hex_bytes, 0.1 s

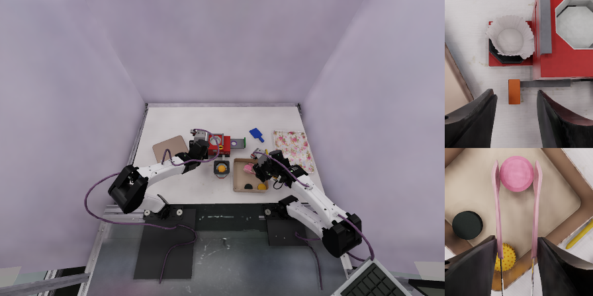R 203 843 351, -43 78 45, 70 -2 71, 39. L -115 839 478, 2 58 81, 100 0 -3, 45. Camera 945, 1 86 51, 100 -1 0

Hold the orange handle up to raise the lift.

7E97FC8128077F680D9497F680A7F07F68068057B1
